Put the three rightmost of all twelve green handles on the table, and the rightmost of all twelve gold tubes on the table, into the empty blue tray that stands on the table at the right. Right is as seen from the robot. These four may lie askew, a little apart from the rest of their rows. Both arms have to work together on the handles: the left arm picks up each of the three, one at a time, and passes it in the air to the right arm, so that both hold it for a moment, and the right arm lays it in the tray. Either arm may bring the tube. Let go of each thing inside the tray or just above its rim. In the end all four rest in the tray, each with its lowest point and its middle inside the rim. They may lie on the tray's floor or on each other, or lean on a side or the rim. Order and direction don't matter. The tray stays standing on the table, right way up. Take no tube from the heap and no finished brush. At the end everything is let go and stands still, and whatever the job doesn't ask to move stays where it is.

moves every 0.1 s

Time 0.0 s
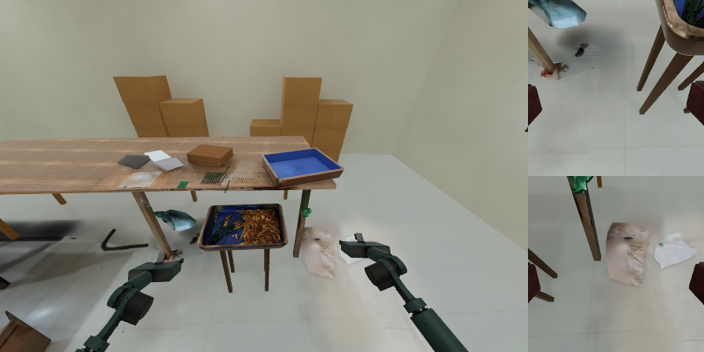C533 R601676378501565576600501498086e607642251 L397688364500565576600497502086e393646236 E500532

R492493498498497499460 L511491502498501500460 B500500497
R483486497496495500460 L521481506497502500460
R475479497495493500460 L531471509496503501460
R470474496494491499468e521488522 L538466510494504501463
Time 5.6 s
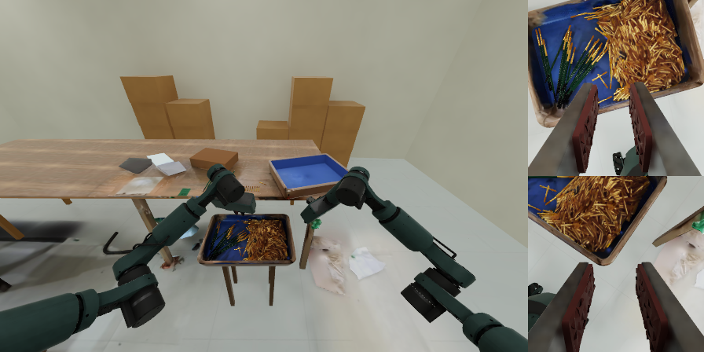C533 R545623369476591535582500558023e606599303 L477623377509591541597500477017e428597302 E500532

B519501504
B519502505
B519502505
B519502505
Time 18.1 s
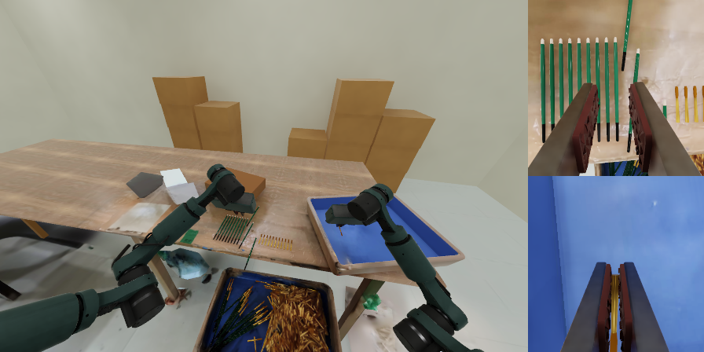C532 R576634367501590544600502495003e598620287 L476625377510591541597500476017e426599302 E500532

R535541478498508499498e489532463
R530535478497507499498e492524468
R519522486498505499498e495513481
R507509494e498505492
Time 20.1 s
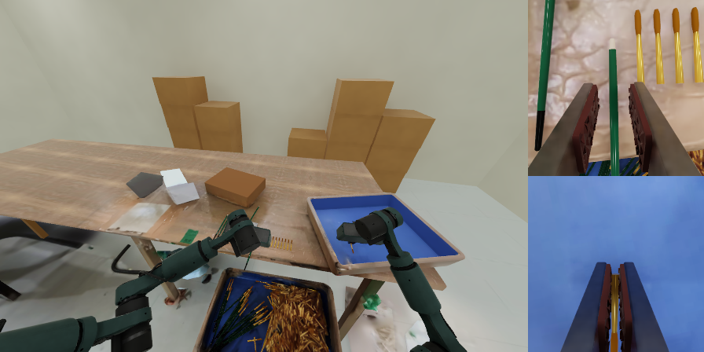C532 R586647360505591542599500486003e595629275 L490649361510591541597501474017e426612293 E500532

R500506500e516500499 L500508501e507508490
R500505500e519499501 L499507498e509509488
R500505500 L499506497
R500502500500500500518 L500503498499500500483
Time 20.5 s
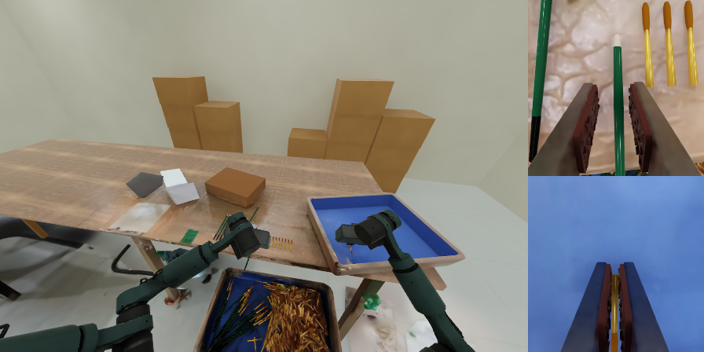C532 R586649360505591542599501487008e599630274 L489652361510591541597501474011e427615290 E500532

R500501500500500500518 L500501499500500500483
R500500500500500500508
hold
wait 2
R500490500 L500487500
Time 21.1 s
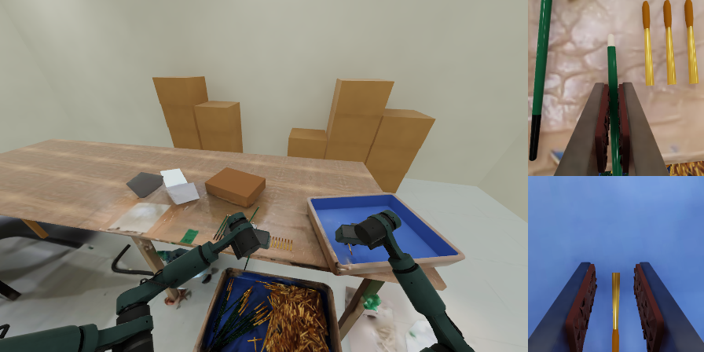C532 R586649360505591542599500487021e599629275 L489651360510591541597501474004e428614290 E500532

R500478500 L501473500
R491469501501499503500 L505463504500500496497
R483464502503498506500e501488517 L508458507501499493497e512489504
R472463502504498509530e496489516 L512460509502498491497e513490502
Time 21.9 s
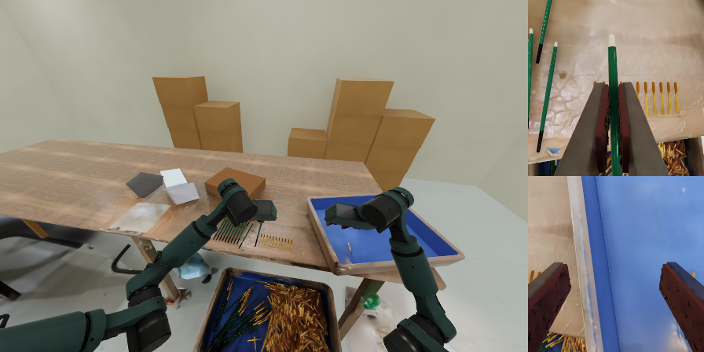C532 R564622361484585550597522493050e590621285 L499622367529584545595479477004e435605294 E500532

R457474501504498510500 L518470512502498489497
R457473502504497510500 L518470512502498489497
R457474502505497510500 L519470512502498489497
R457474502505497510500 L519470512502498489497
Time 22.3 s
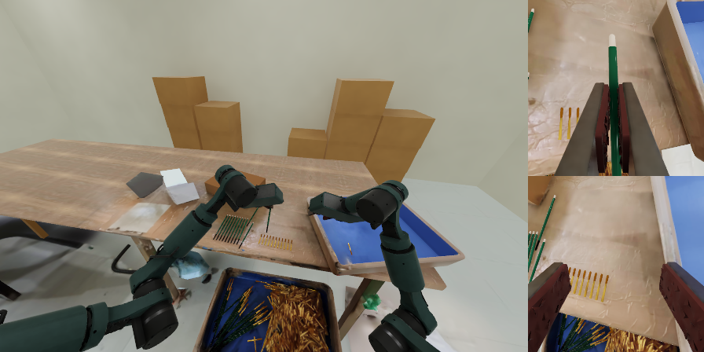C532 R545611362470578555593537499050e580618287 L507609372541577548591464480004e438600296 E500532

R457474501505497510500 L518470511503498490497
R457473501505497510500 L518470511503498490497
R457474502504497510500 L518470512502498489497
R461476501504497510500 L516472511502498489497
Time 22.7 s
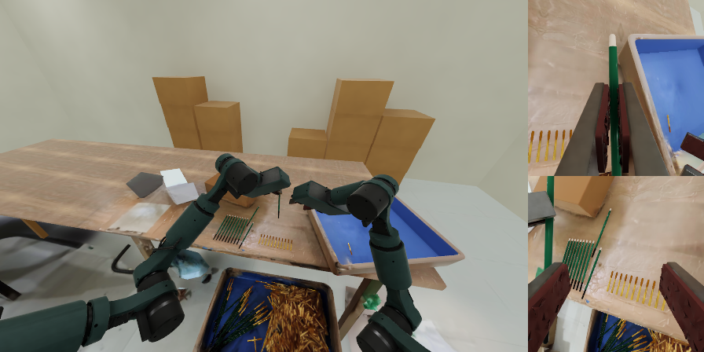C532 R527599362456568559586551506050e571615287 L515597377552568552585450481004e442596297 E500532

R465478501505498510500 L515474510502499489497
R478482501504498508500e486499495 L511475507502499492497
R489485500503498506500 L507474505502499494497
R495491500501499503500 L504485503501499497497
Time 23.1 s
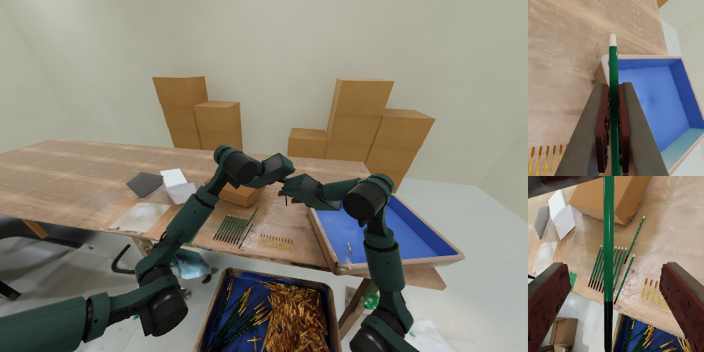C532 R518592363447559561580560511050e567614285 L520586380558560555579441481004e443592297 E500532

R499498500 L501496501
hold
hold
hold
R499500500500500500460
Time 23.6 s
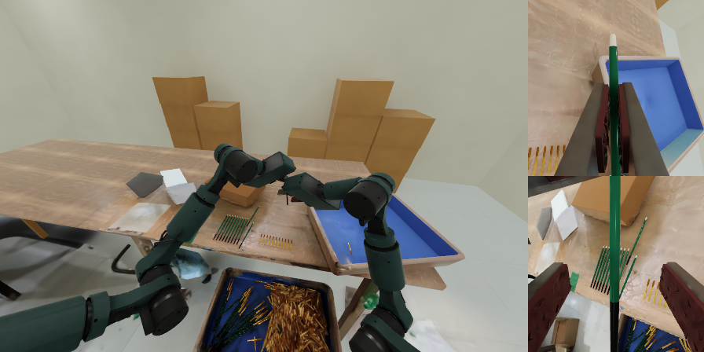C532 R518591363447559561579560511043e566614285 L520586380558560555578441481004e444592297 E500532

R499500500500500500460
R499500500500500500464
R499500500500500500482
hold
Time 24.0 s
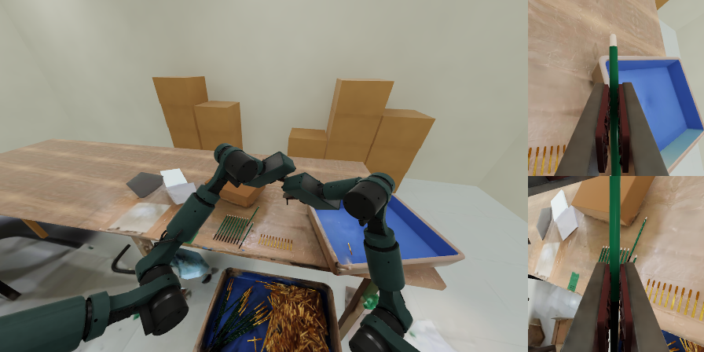C532 R518591363447559561579560511004e566614285 L520586380558560555578441481004e444592297 E500532

hold
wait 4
L500501500500500500514
L500501500500500500514
L491491492500500500507
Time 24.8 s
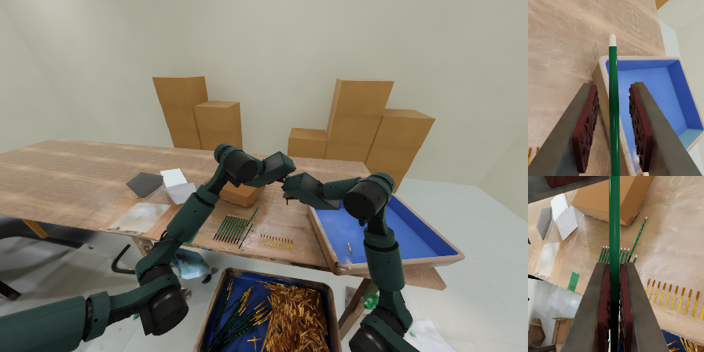C532 R518591363447559561579560511003e566614285 L519585379558560555578441481017e444592297 E500532

L482483484
L488490490
L498499498
hold
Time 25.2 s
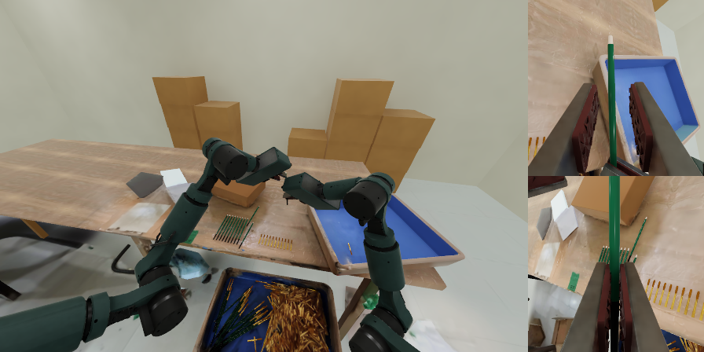C532 R518591363447559561579560511003e567615285 L516580376559559555578441481017e443593297 E500532

hold
R516514504499502496498e506506498
R556550510496506486498e521518492
R601588508490510475498e537530484
R632608494485511468498e548536475
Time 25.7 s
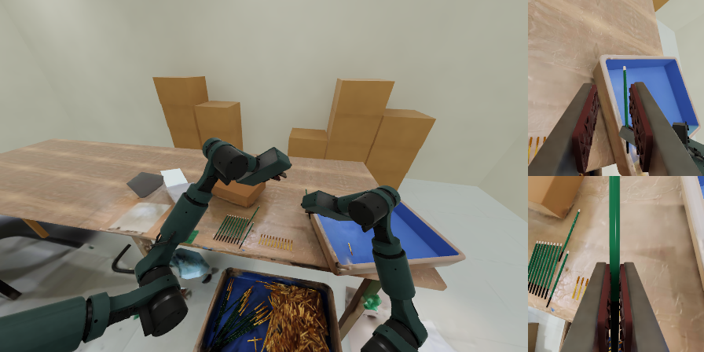C532 R548617365471576559593537499003e576622281 L516581376559560555578441481017e443593297 E500532

R582564491490506481498e531522483
R578555479489505482498e529519481
R600564467486504476498e537522474
R578548469488504482498e529516478
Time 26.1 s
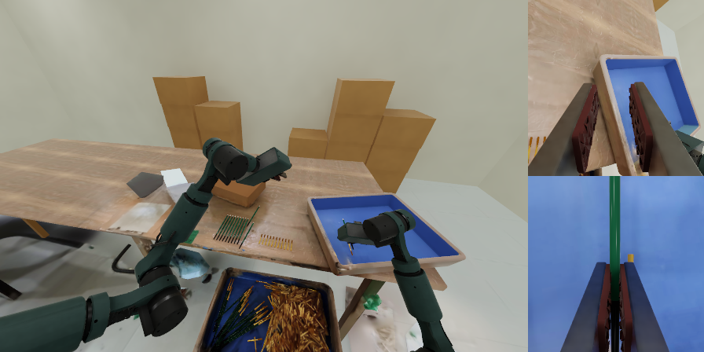C532 R587644355502590544599504487003e590631272 L516581376559560555578441481017e443593297 E500532

R530517487495502493498e512505492
R505503498
hold
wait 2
L496520503500502506500e494503502
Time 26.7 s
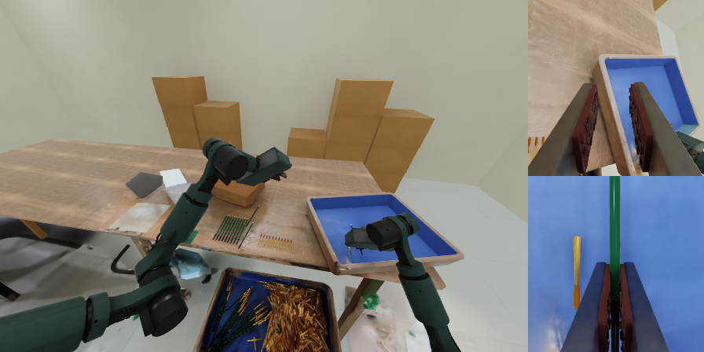C532 R591646353506591542599500486003e593632270 L516582376558560555579442480017e442593298 E500532

L484570510499506521500e481510506
L461621515497510536500e468516509
L435644512494511542500e461519509
L423632506492510538500e463517506
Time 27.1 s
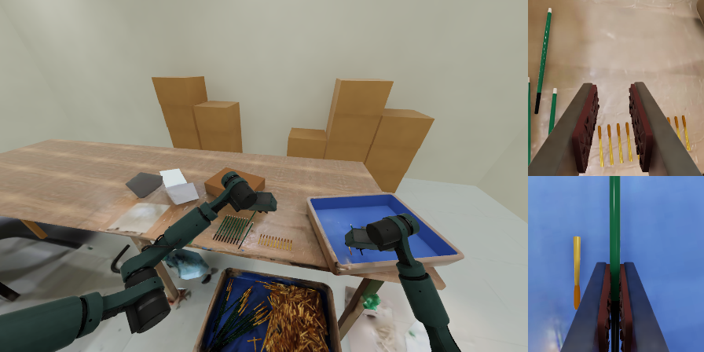C532 R591646353506591542599500486003e593632270 L496632380526586543594487469017e431599300 E500532

L439585501493507525500e475510504
L474532499497502510500e490503501
L496505500
hold
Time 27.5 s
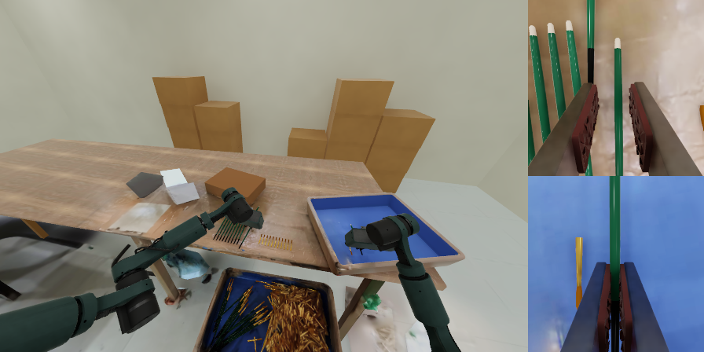C532 R591646353506591542599500486003e593632270 L484648380513591539594501466017e425601301 E500532

hold
hold
R500503500 L501504500
R500505500 L502508499500501500500
R500506500e517501498 L502508499
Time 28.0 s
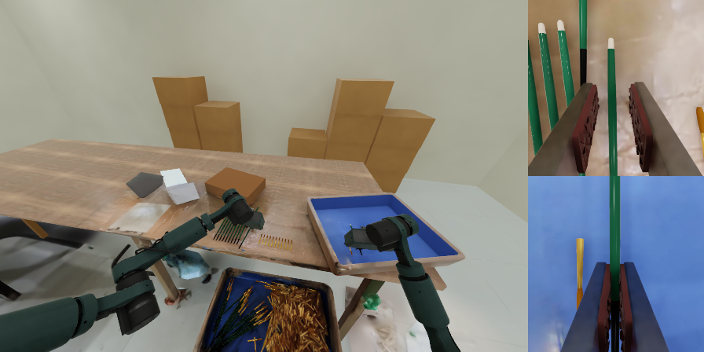C532 R590647353505591542599501487003e594632270 L485649380514591539594500465017e425602301 E500532

R500507499e523501498 L500509500
R501505500 L499507499
R501504500 L499506497
R500502500500500500518 L500503498500500500483
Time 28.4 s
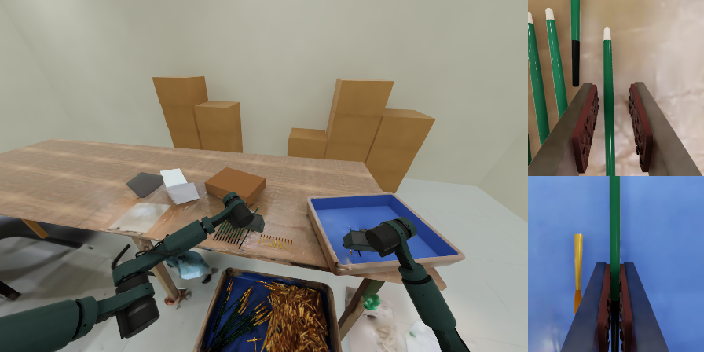C532 R591649353505591542599500487008e599633269 L485652380514591539593501465011e425603300 E500532

R500501500500500500518e509499501 L499501500500500500483
R500500500500500500509e509499501
hold
hold
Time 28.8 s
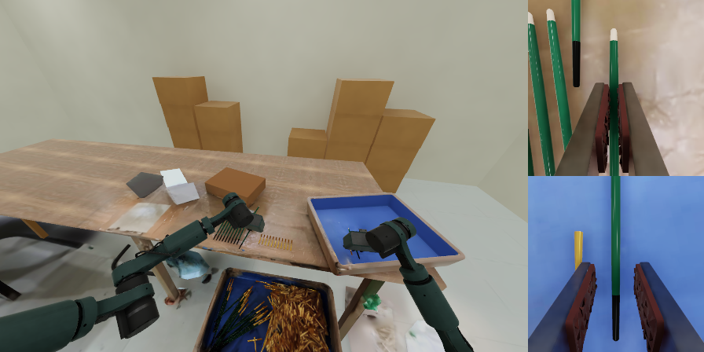C532 R590650353505591542599500487021e601632270 L485651380514591539593501465004e425603300 E500532

hold
R500489500 L501487500
R499478500 L501473500
R491469502502500503500 L505463500500499496497
R483464502503499507500e502488520 L510458500501498493497
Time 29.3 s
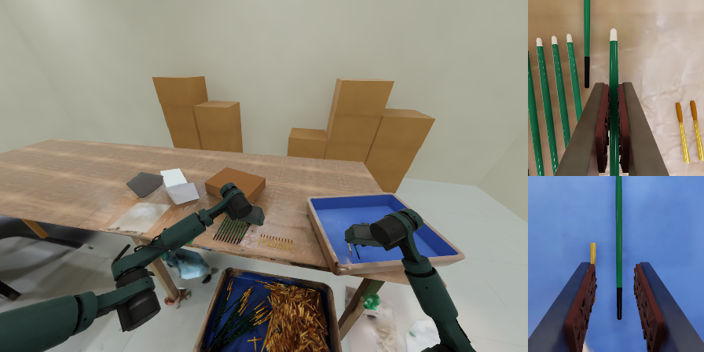C532 R588639353502590543599504487021e599629275 L486640380517590539594497466004e425600302 E500532

R470463504504498509530e497487520 L515460500502498491497
R461465505505497509530 L518464499502497490497
R456468505505497510515 L520467499501496489497
R454471506505497510500 L521468499501497489497
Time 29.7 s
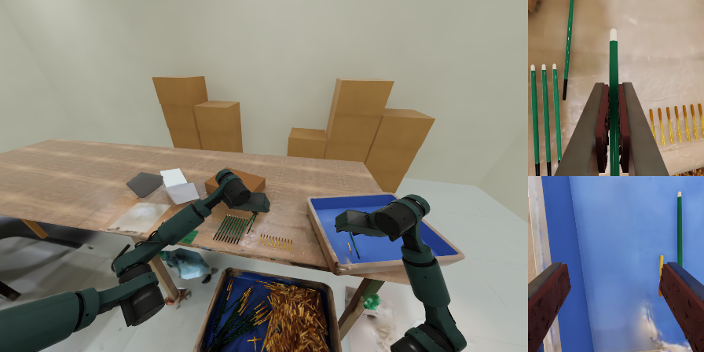C532 R572625355488586549598519491051e593624282 L494625380528586542594484470004e427597302 E500532

R454472505505497510500 L521469499502497489497
R454472505504497510500 L521469500502497489497
R454472505504497510500 L521469500501497489497
R454472505505497510500 L522469499501497489497
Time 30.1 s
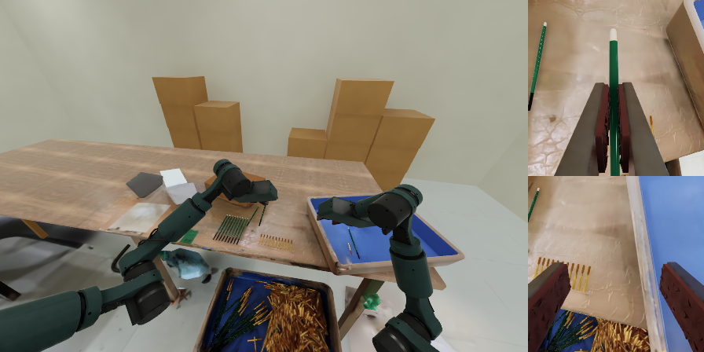C532 R552612358473580554594534497051e582620285 L503612379540579545591468474004e431595302 E500532

R454472505505497510500 L522469499502497489497
R455472505505498510500 L521469499502497489497
R455471505505498510500 L521469499502497489497
R454471504505497510500 L521469499502496489497
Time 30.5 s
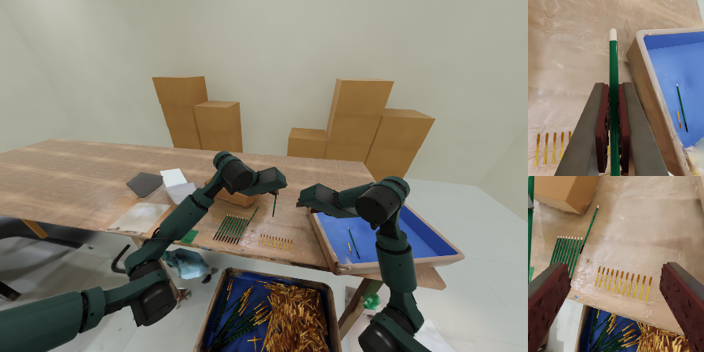C532 R532600360459570559588548504051e573616286 L513598379551570550586454478004e436593301 E500532

R458475504504497510500 L519471499501496489497
R463478504504497510500 L518473499501497489497
R477481502504498508500 L513474500502498492497
R488483501503498506500 L509474500501498494497
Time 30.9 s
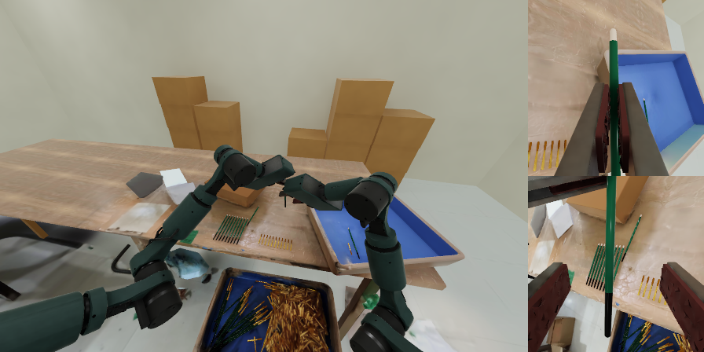C532 R519591361449560561581558510051e567613286 L519587379557562554580443481004e440592300 E500532

R495491501501499503500 L505485500500499497497
R499498500e494499498 L502496500
Re495500498
hold
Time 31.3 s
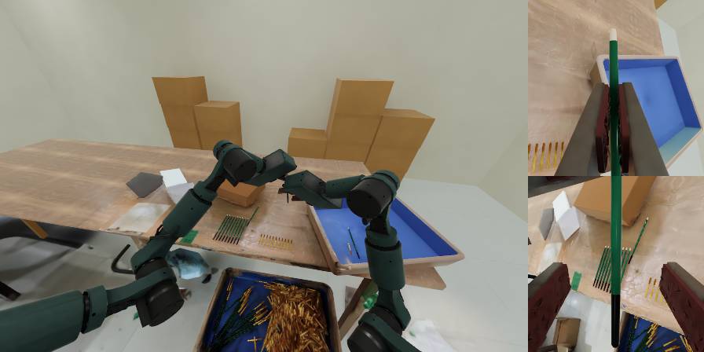C532 R518589361447559561579560511051e565613286 L520583379558560554579441481004e441590300 E500532

hold
R500500500500500500460
R500500500500500500460
R500500500500500500465
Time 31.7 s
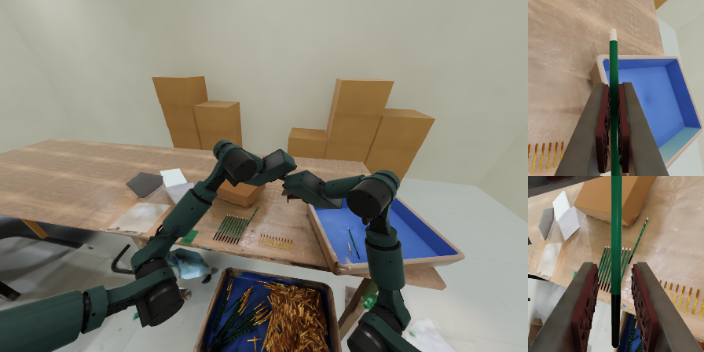C532 R518589361447559561579560511011e565613286 L520583378558560554579441481004e441590300 E500532

R500500500500500500483
hold
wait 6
L499500500500500500514
L499500500500500500514
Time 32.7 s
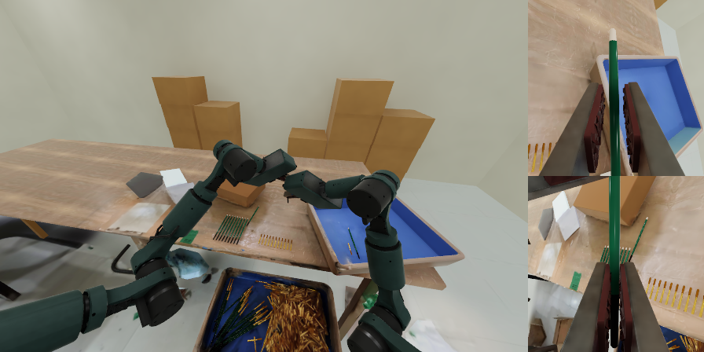C532 R518589361447559561579560511004e565613286 L520583379558560554579441481014e440590300 E500532

L491491492500500500506
L483482483
L488489489
L497498498
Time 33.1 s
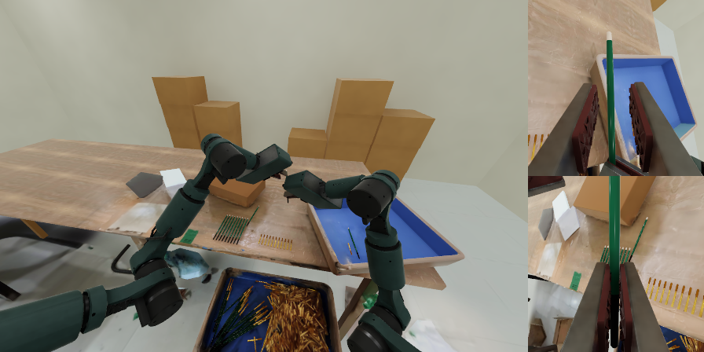C532 R518589361447559561579560511004e565613286 L516578374559560555578441481017e440591300 E500532

hold
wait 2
R510509503499501498498e503504498
R537532511498504491498e511512495
R571560515495508483498e522522489
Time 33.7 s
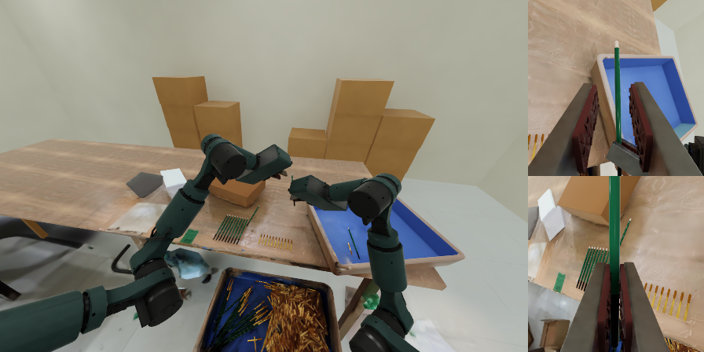C532 R529598364455564562585552507004e568616284 L516578374559560555578441481017e440591300 E500532

R599581509492509478498e530528483
R614588496489508474498e535531478
R618586481485508474498e536529475
R609573470485506476498e533524476
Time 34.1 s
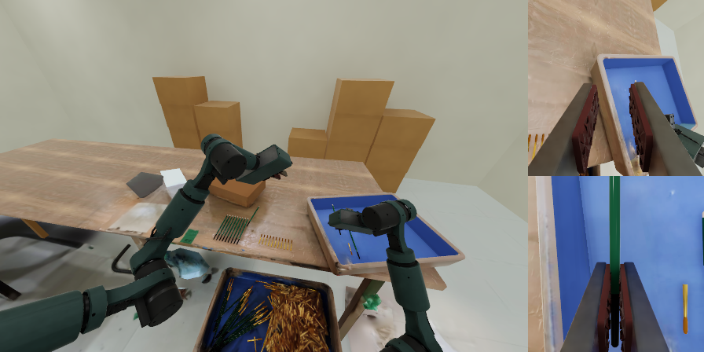C532 R577634361491585552598517491004e582627276 L516578374559560555578441481017e440591300 E500532

R586555467486504481498e527519478
R552532476491503489498e516510486
R520511491497501496498e506504494
R504502499
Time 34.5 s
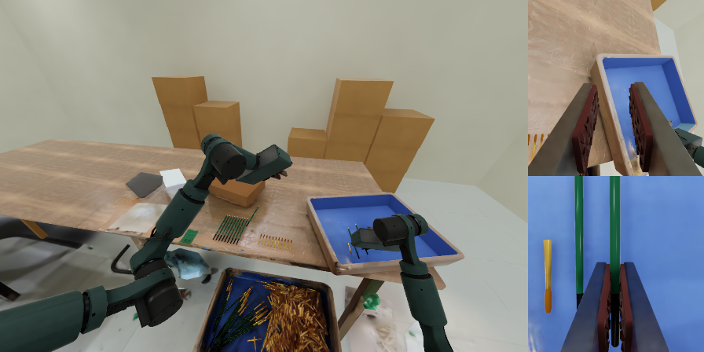C532 R596646353505591542599501486004e589632270 L516578374559560555578441481017e440591300 E500532

hold
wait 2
L499507504501500502500e498502500
L497527514502501507500e495504501
L491552524502503514500e491505502
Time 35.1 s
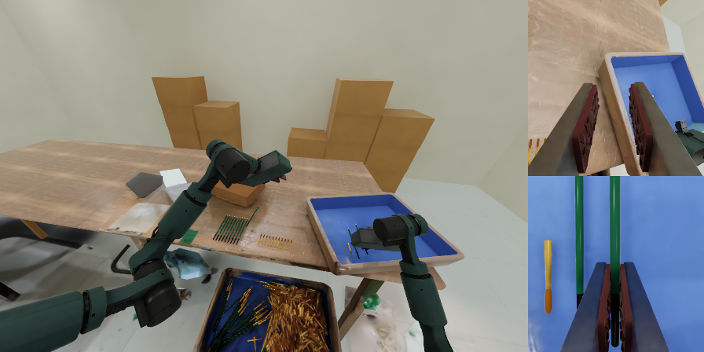C532 R596646353505591542599501486004e589632270 L515587378555563554582447478017e438592301 E500532

L482573532502504520500e487506504
L472588535503505524500e484507504
L462593532502506525500e483509503
L454591527501506524500e484508503
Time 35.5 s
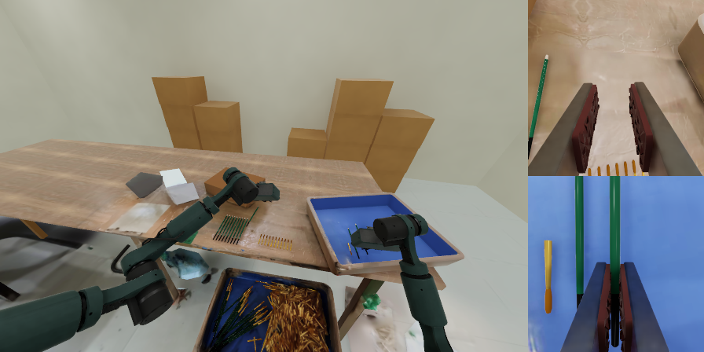C532 R596646353505591542599501486003e589632270 L502624392535577553593480469017e432595302 E500532

L452581521500506522500e485506503
L459562514499505517500e489504502
L474536508500503510500e494503501
L489514503500501504500e497502500
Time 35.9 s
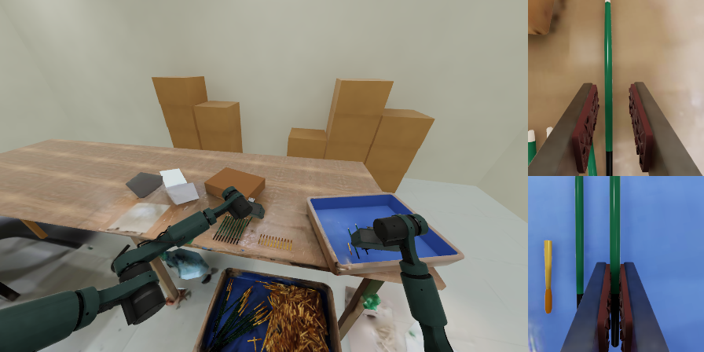C532 R596646353505591542599501486003e589632270 L486647397520584551593500464017e427597303 E500532

L498502500
hold
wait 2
R500503500 L499505501
R500505500 L497509502
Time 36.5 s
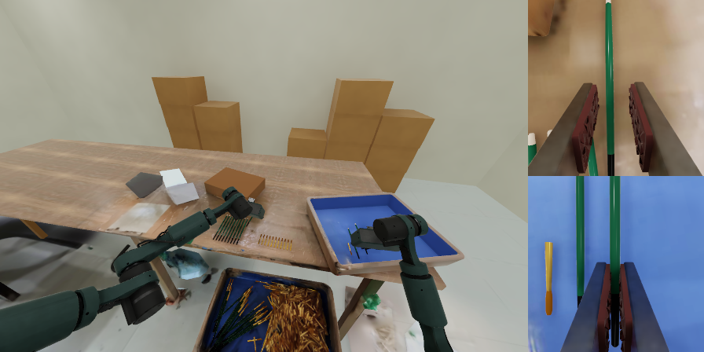C532 R596646353505590542599501486003e589632270 L487648398520583551593500463017e427597303 E500532

R500506500e517503497 L498510501
R500507500e523503497 L500509500
R500506499 L500507499
R501504499 L499505498
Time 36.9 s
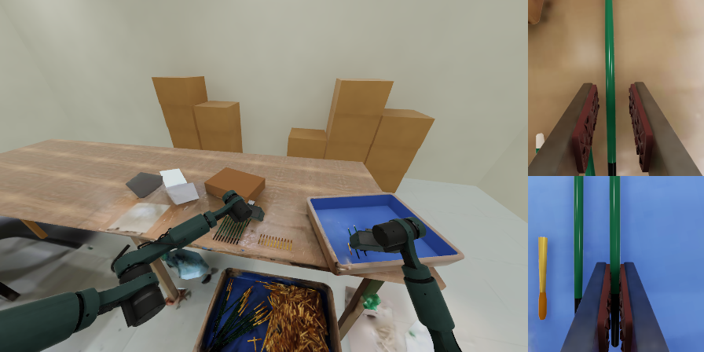C532 R596649353505591542599501487003e594633268 L486651398520583551593500463017e427598302 E500532

R500502500500500500518e512500500 L499503498500500500483
R500500500500500500518e512499501 L499501499500500500483
R501500500500500500508
hold
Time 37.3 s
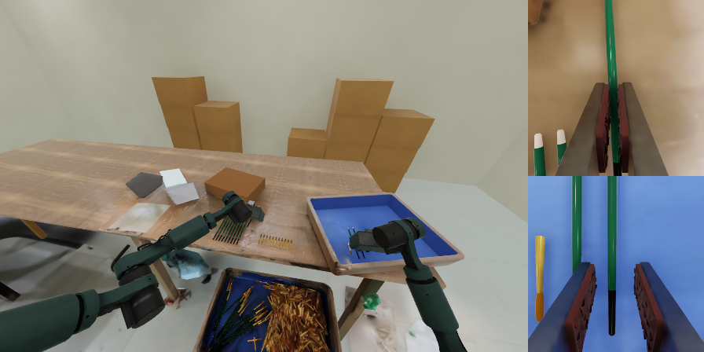C532 R596649353505591542599500487021e597633268 L486651398520583552593500463004e427599302 E500532

hold
hold
R499489500 L501492500
R499478500 L501484500
